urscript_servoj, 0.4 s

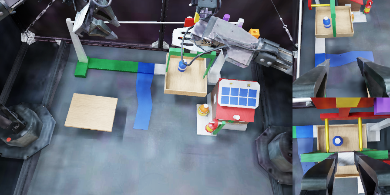R joints -21 7 -12 -28 84 71, 242 -95 267, 51 -1 -86, -1 -100 0, 22. L joints 55 -14 11 -43 66 62, 228 143 327, -2 -76 -65, -100 0 2, 40. Camera -230 25 838, 44 2 -90, 9 -100 2
servoj([-0.3590, 0.1291, -0.2098, -0.4959, 1.4654, 1.2445]) # right
rq_move(168) # right
servoj([0.9675, -0.2418, 0.1907, -0.7538, 1.1574, 1.0824]) # left
rq_move(92) # left

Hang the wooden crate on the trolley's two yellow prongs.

servoj([-0.3855, 0.1404, -0.2270, -0.4904, 1.4578, 1.2186]) # right
rq_move(255) # right
